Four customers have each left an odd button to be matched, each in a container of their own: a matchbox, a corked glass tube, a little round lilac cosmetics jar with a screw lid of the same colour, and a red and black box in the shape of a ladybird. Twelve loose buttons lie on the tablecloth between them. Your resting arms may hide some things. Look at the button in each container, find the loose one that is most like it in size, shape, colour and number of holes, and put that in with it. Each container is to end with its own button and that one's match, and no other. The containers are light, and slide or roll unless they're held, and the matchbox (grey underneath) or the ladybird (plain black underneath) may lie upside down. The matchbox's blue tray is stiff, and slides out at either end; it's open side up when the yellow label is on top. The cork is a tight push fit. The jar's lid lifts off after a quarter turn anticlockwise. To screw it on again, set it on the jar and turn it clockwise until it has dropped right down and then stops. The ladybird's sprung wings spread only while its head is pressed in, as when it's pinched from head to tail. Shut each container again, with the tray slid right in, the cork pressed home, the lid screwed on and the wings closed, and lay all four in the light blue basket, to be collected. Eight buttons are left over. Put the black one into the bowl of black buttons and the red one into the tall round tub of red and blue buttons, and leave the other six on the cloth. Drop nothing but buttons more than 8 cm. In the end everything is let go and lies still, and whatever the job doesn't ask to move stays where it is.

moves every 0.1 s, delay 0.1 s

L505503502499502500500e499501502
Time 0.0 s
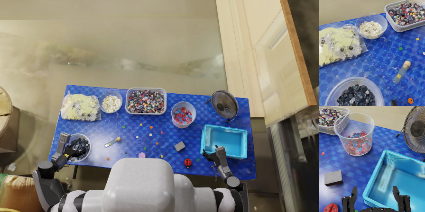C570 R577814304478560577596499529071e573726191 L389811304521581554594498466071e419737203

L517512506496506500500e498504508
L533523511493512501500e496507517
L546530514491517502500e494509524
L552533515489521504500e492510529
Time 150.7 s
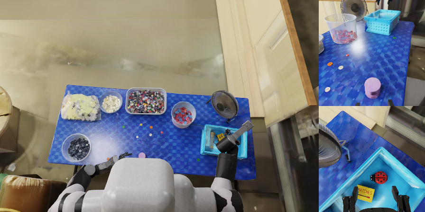C570 R614814321544584532559500419068e563746223 L464841290582549531536500407058e407740229

L511508504
L509507504
L508506503
L507506503
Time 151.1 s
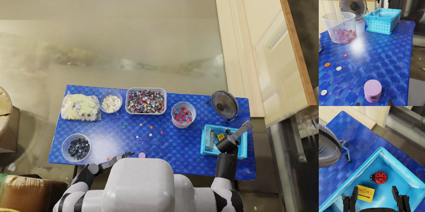C570 R614814321544584532559500419068e563746223 L468844292582549531536500407058e411742233

L507505503
L505504502
L504503501
L504504501
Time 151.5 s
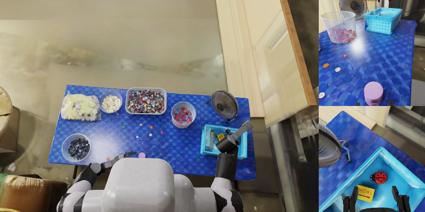C570 R614814321544584532559500419068e563746223 L470845293582548531536500407058e413743235

L505504502
L505503502
L505503501
L504503501
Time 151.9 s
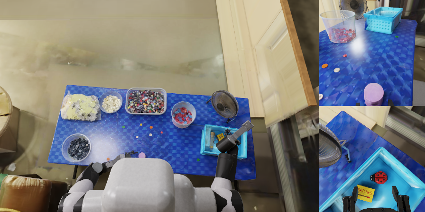C570 R614814321544584532559500419068e563746223 L472846293582548531536500407058e415744236

L504503501
L504503501
L504503501
L504503501
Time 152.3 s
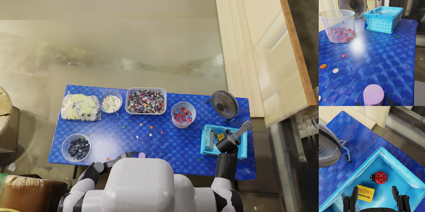C570 R614814321544584532559500419068e563746223 L473848294582548531536500407058e417745238

L503502502
L504502501
L504503501
L504503501
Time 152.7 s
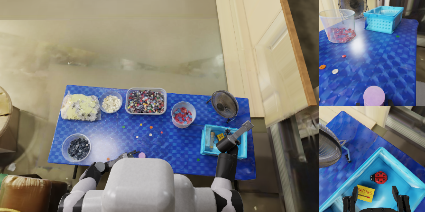C570 R614814321544584532559500419068e563746223 L475849294582548531536500407058e419745239

L502502501
hold
hold
hold
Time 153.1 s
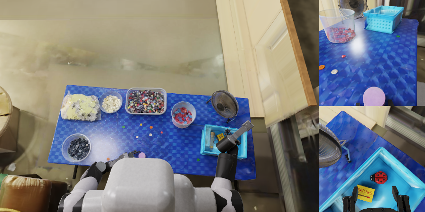C570 R614814321544584532559500419068e563746223 L475849295582549531536500407058e420745240

hold
L500500500500500500460
L500500500500500500460
L500500500500500500460
L500500500500500500460
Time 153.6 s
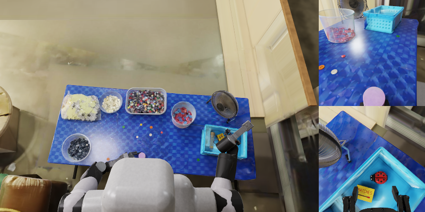C570 R614814321544584532559500419068e563746223 L475849295582549531536500407042e420745240

L500500500500500500460
L500500500500500500460
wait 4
R496500503501499501500e502499499
R483499510504498503500e506498497
R467498519508497507500e511496495
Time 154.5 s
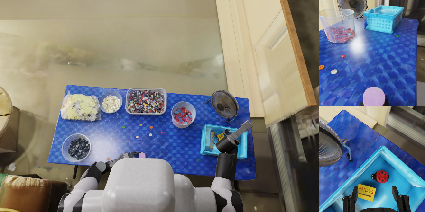C570 R611814322542584534559503419068e564746222 L475849295582549531536500407042e420745240

R451500521509496510500e516494493
R439502517509495513500e520493492
R428506508508495516500e522491491
R423510495505497518500e524489491
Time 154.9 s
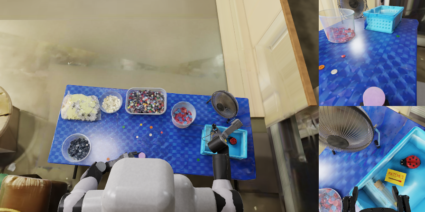C570 R589815330525585547559525424068e570744220 L475849295582549531536500407042e420745240

R423514479500498519500e524488491
R428516467496500518500e523488492
R438517459493501516500e521488493
R450516456492501513500e518489494
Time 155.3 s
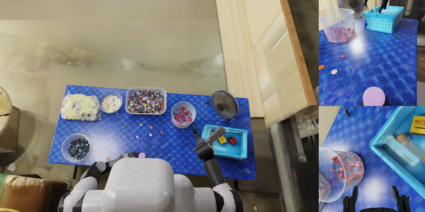C570 R554821320498589546548541422068e580739217 L475849295582549531536500407042e420745240

R465512462493501509500e514491495
R480507475495501505500e509494497
R493502490e504497499
hold
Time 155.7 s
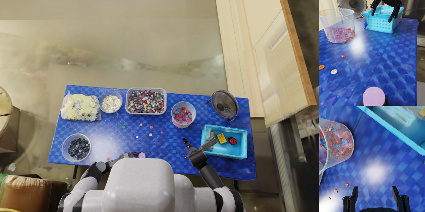C570 R544825309490592539542539418068e583737216 L475849295582549531536500407042e420745240

hold
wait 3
R495504499499501501500e498502502
R480514495495503503500e489509509
R458526491491506504500e477518519
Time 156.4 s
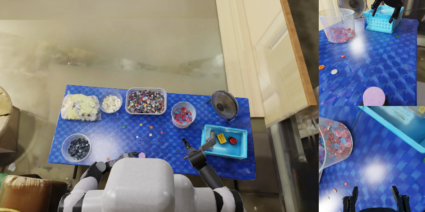C570 R543826308490592537541538417068e582738217 L475849295582549531536500407042e420745240

R433530488487507505500e465524530
R413528486484505505500e455525541
R403519487485503503500e449522550
R403508488486500500500e447515554
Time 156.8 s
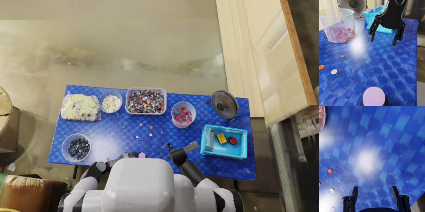C570 R516839301489598518531521407068e569745229 L475849295582549531536500407042e420745240

R412498490489496497500e447507556
R427490496493495494500e450499553
R446487501496495492500e456494546
R463487505499496493500e466492535
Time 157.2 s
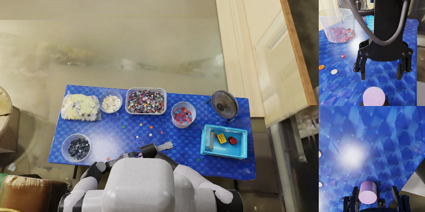C570 R482838295496600500535502406068e549748250 L475849295582549531536500407042e420745240

R480490506500498496500e480493521
R492495504e492497509
R498499503
hold
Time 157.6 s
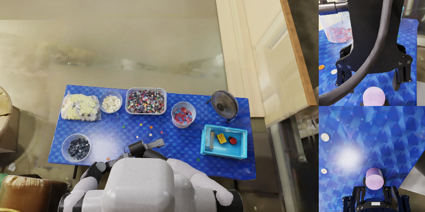C570 R477836296500600500536500407068e542746257 L475849295582549531536500407042e420745240

hold
R498499501
R498499501
hold
hold
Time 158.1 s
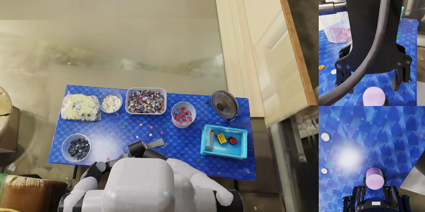C570 R477836296500600500536500407068e542746257 L475849295582549531536500407042e420745240

hold
R500506500501500500492
R500511500501500500492
R500512498499500500495
R500510498e500497510
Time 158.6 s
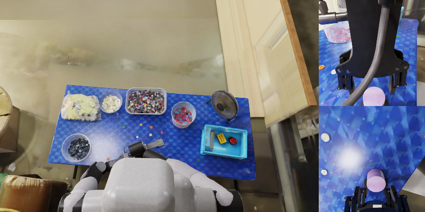C570 R477839296500600501536501407061e541746258 L475849295582549531536500407042e420745240

R500507499e502497513
R505506505
R504506503
R502506500
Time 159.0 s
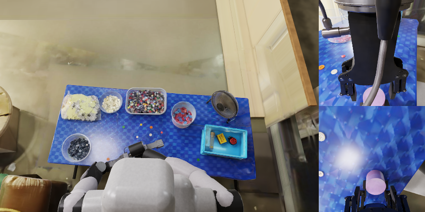C570 R477841296499600500536501407061e541745260 L475849295582549531536500407042e420745240

R500505500
R499504500e500497509
R500502500e501497509
R504501505
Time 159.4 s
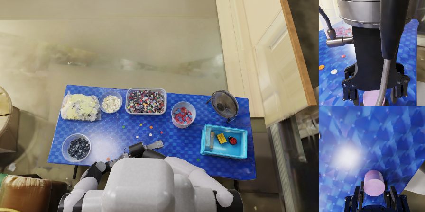C570 R476843295499600499536500407061e540745261 L475849295582549531536500407042e420745240

R503501502
R502501501
hold
hold
R501500501501500499460
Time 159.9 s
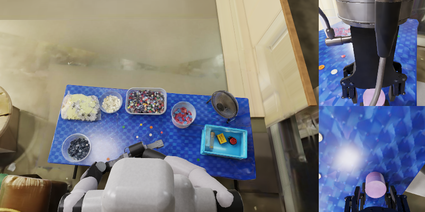C570 R476843296499600500536500407061e540745262 L475849295582549531536500407042e420745240

R501500501501500499460
R500500500500500500460
R500500500500500500460
R500500500500500500460
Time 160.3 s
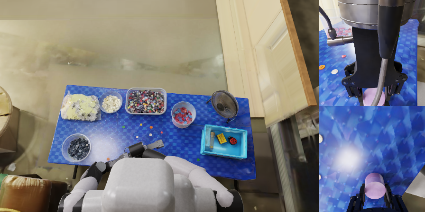C570 R477843296500600501536500407043e541744262 L475849295582549532536500407042e420745240

R500500500500500500460
R500500500500481500490
R500500500500461500490
R501500501501454500490
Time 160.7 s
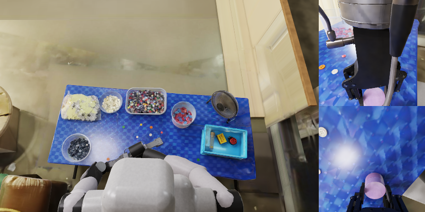C570 R477843296500600500560500420043e542743266 L475849295581549532536500407042e420745240

R501500501501455499490
R501499501501455499490e504487526
R501499502500455500490e503486526
R501499502500454500490
